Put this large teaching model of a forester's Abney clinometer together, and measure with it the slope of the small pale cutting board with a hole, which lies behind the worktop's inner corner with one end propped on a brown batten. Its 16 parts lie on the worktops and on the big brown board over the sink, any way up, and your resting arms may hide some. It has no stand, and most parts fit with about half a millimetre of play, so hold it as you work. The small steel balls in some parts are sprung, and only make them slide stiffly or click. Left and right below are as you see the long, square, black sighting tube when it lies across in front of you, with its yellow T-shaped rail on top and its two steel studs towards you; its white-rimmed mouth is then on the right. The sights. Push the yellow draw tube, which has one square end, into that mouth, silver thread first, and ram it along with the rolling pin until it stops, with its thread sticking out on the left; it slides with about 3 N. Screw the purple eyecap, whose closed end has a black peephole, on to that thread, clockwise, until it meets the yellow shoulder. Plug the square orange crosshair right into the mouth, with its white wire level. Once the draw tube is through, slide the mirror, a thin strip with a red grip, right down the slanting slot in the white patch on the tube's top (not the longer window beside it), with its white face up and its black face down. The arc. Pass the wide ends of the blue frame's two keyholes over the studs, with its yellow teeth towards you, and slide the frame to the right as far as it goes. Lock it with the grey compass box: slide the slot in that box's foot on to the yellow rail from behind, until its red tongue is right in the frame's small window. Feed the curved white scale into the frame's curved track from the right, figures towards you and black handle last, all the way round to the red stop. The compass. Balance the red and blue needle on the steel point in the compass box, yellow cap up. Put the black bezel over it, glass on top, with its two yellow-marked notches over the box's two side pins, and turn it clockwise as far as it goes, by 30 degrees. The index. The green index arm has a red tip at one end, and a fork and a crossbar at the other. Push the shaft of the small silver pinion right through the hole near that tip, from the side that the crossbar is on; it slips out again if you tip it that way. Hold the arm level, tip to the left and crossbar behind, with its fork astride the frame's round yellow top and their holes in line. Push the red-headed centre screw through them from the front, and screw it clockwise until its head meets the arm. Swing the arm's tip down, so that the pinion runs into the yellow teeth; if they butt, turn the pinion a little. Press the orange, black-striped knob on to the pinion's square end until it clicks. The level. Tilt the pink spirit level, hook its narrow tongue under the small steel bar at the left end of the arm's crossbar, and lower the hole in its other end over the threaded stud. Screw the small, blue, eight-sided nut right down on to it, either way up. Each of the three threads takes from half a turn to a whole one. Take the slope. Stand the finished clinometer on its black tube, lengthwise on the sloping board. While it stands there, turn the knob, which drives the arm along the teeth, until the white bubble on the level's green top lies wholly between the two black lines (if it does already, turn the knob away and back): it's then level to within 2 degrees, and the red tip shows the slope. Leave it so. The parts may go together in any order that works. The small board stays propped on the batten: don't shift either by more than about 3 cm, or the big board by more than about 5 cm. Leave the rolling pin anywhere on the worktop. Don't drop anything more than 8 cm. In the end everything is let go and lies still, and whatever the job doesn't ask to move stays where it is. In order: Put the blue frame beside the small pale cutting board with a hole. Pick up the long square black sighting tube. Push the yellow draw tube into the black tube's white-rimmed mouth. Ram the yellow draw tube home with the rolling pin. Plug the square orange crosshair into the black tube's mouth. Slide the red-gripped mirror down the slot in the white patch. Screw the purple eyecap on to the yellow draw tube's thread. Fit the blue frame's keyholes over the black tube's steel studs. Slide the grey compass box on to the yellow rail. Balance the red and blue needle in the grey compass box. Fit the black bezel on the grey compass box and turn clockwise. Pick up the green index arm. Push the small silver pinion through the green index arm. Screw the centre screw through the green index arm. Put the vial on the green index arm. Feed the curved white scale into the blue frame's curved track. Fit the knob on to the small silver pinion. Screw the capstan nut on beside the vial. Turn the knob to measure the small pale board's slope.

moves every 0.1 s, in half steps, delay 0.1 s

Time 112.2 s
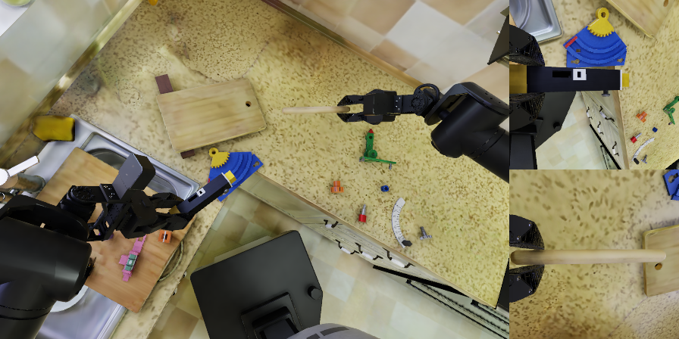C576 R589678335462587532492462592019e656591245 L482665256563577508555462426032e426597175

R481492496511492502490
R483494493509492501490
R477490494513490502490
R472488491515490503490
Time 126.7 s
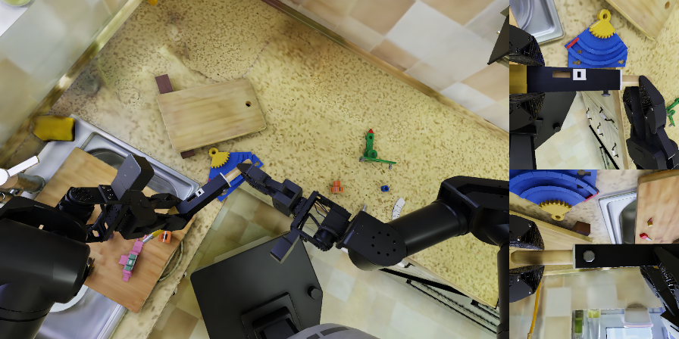C576 R511661284426536556474407527019e638614251 L481665256563577508556462426032e425597175

R495500494
R496500492
R496500492
R495500494
R495500494
R496500492
R496500492
R496500492
R496500492
R496500492
R504500501
R514498507
R523498516497500501490
R526498523
R528498529 L494502501
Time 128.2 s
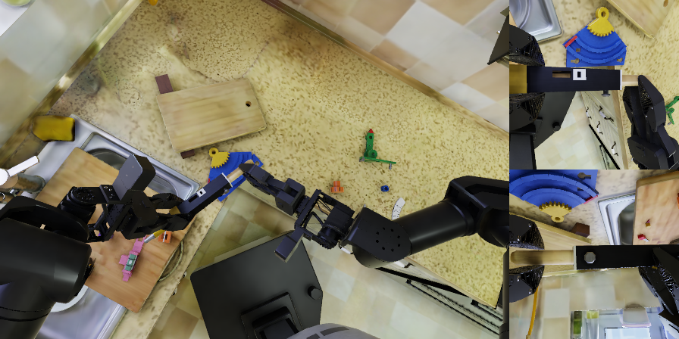C576 R513661284424537554474407528019e641612250 L482665256563577508556462426032e426597175

R532496532 L494502501
R532496534 L494502501
R531496533 L496502499
R531496533
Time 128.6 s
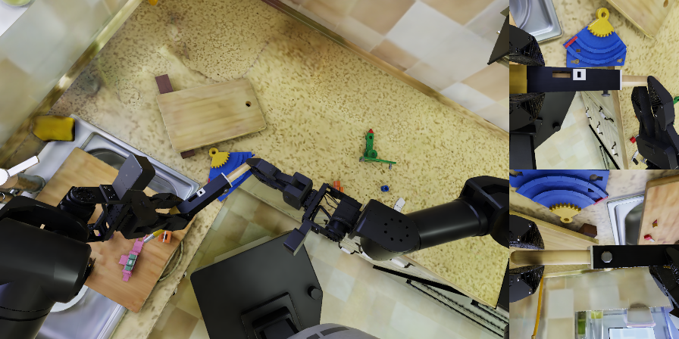C576 R517661287424537553474408528019e645609248 L482665256563577508556462426032e426597175

R527496528
R528496529
R528496529
R532496534
